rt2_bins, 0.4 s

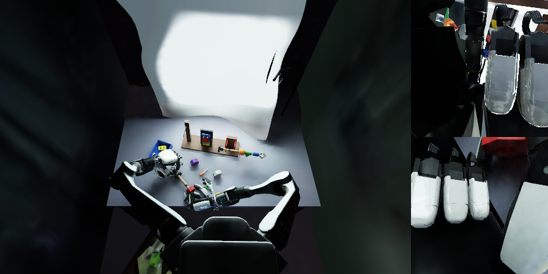R 256 149 25, 51 47 -72, 69 -73 1, 44, tips 42 111 74, 46 40 80, 22 79 11, 36 77 -2, 48 77 -19. L 362 249 25, -40 -49 -77, 75 -66 3, 25, tips 21 -98 80, 21 -47 81, 16 -73 18, 32 -72 8, 49 -71 -4. Camera -127 50 1248, 51 3 -86, 6 -100 0

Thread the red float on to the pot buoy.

0 131 131 128 128 128 128 182 128 128 128 128 128 128 128 128 128 128 128 128 128 128 128 128 128 128 128 128 128 228 128 128 128 128 128 128 128 128 128 128 128 128 128 128 128
